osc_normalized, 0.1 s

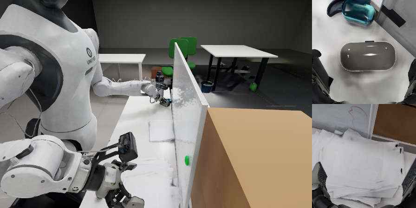R 363 -348 252, 80 21 -56, 27 -96 3, 120. L 434 523 34, 50 48 -72, 69 -72 0, 120. Camera 418 -589 646, -4 87 -49, 100 5 0

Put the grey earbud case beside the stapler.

[0.000, 0.000, 0.000, 0.000, 0.000, 0.000, -1.00, 0.003, 0.004, -0.015, 0.000, 0.000, 0.000, -1.00]
